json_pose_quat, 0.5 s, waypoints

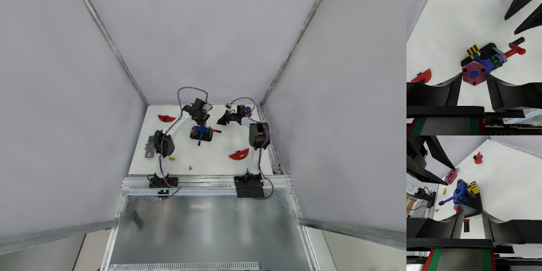R 457 -114 123, 19 96 -20, 83 -27 -50, 45. L 427 35 170, 45 -30 -84, -68 -73 -11, 60. Camera -146 2 970, 49 1 -87, -1 -100 -2
{"right": {"position": [0.457, -0.114, 0.123], "rotation": [0.514, -0.707, -0.317, -0.367], "gripper": 0.045}, "left": {"position": [0.427, 0.035, 0.170], "rotation": [0.053, 0.887, -0.367, 0.274], "gripper": 0.060}}

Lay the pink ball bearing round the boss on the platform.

{"right": {"gripper": 0.044}, "left": {"position": [0.410, 0.021, 0.154], "rotation": [0.089, 0.901, -0.343, 0.251], "gripper": 0.019}}
